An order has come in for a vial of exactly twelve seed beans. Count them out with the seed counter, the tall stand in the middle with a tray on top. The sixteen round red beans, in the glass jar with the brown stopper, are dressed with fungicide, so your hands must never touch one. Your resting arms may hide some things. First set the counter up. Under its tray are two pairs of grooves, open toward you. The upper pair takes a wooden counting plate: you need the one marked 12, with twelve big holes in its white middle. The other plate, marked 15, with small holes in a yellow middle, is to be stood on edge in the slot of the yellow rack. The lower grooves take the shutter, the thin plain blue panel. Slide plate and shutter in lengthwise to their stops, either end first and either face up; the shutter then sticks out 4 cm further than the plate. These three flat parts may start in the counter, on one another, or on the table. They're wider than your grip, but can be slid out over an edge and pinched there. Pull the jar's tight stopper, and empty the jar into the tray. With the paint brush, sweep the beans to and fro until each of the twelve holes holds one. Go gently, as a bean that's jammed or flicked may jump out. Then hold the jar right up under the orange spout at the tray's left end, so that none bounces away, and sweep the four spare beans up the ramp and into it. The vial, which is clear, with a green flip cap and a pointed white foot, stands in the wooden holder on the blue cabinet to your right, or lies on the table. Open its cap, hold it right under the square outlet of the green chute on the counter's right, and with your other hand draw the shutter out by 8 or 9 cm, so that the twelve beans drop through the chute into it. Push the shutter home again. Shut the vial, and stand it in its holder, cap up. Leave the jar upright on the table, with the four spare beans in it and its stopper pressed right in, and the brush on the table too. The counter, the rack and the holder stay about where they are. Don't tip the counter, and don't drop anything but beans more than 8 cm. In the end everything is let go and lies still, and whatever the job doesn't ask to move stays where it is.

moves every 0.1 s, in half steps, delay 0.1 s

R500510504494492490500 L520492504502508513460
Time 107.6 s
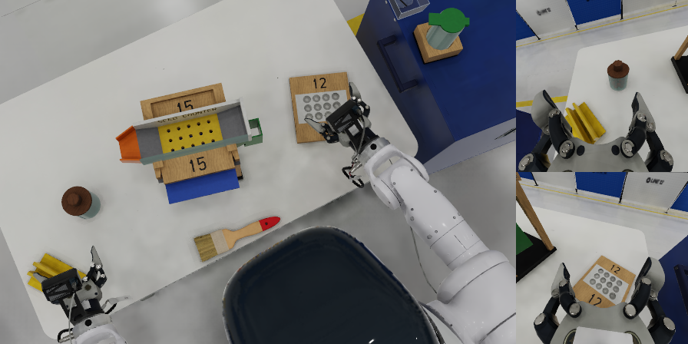C579 R540788351442519579579486560116e620757239 L400788267456521587590518541116e465754144

R501520507486486479500 L541484508505518525460
R502516513486484475500 L553488508506522528460
R500514513488482476500 L551490507505522530460
R501516514488482476500 L551490507505522530467
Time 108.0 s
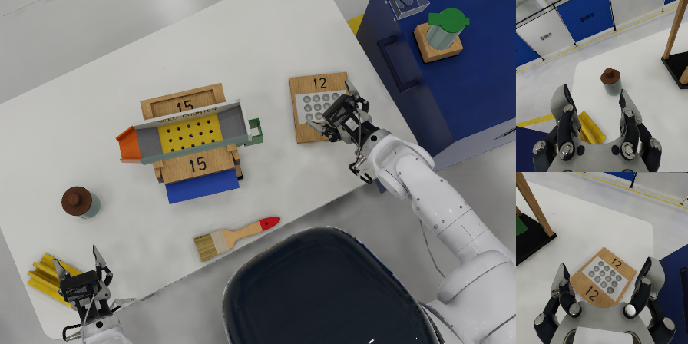C579 R540792353438537569568481571116e623755246 L409783269466508594589535529059e464753142

R501518514486484475500 L551488507506522528481
R502520513486484475500 L551488507506522528494
R500518513486482475500 L551490507505520530500
R502520513486482475500 L550488509505520530500
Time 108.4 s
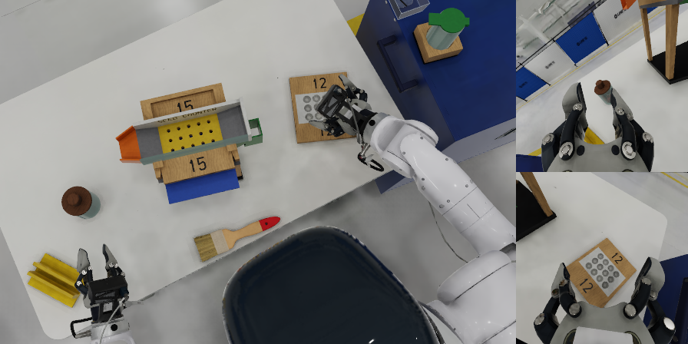C579 R540797355439556556555478581116e625753256 L419780270480498598583553518040e461751141

R501516514488484476500 L552486509505522530500
R501520514486484475500 L550484509506522531500
R500520513486482475500 L550484509507522529500
R501518514486482475500 L550486509506522528500
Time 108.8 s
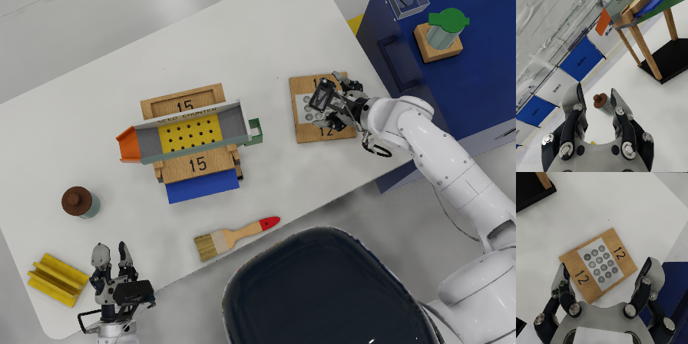C579 R541802357445572542540478589116e623750267 L430776272497491600571570509040e457750141

R501518514486484475500 L549484510505522530500
R500518516486484475500 L550484509506522531500
R499518515486484475500 L550482509506522531500
R499518515485484476500 L549486510506520531500
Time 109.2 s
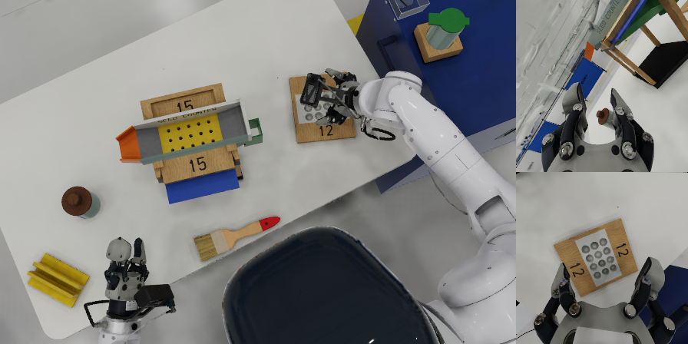C579 R541807359456585528525482595116e616748278 L440773274515489598555584501040e453749143

R498518512485484476500 L551482511507522529500
R500518513486484475500 L553484515507522529500
R498518512485482476500 L551484518506522531500
R497518514485482476500e449468557 L553488524506522531500
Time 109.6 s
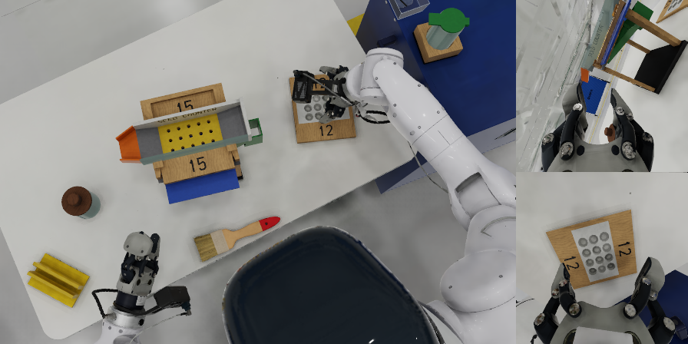C579 R542811361469594513510490599116e607745288 L451771277532490594535594498040e449749146

R497520514485484476500e445462557 L553490528506522531500
R502518513488484476500 L551496532506522528500
R502514510489488478500 L543500530504518522500
R498510508491490484500 L534500525502514517500
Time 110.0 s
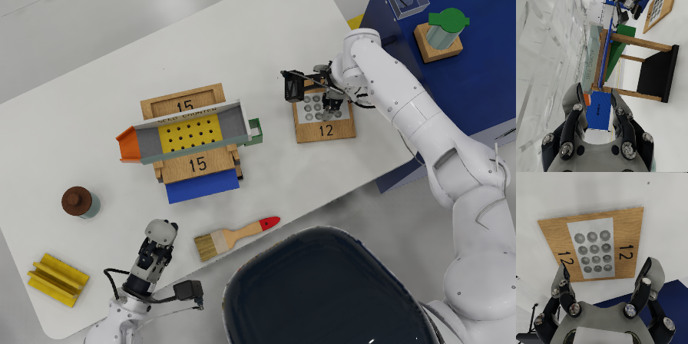C579 R542815362485599501498499600116e597740297 L461770283547494588515599498040e445750152

R497506505495494493500e478472524 L519500515502508510500
R498504504497496494500e485470524 L514500512501506507500
R510506507497494489500 L517504511500506509500
R503506506496494491500 L518502512502508508500
